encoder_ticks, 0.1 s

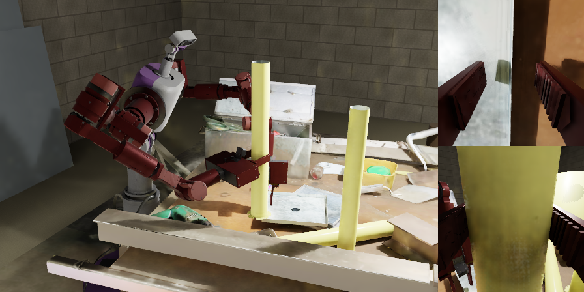R joints 80 25 -88 -111 75 -49 20, 520 -387 326, 71 70 13, 70 -71 -1, 58. L joints -30 111 19 -57 -112 65 17, 535 -166 56, 0 -19 -98, -100 3 0, 41. Base. Head -12 49. Camera 587 -1886 904, -12 93 -34, 99 13 0
2953,2336,1048,785,2903,1489,2279,58,1702,3316,2267,1396,779,2786,2244,41,0,0,2048,1907,2601

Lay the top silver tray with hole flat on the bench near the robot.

2953,2336,1048,785,2903,1489,2279,18,1705,3316,2269,1398,780,2786,2244,40,0,0,2048,1907,2601
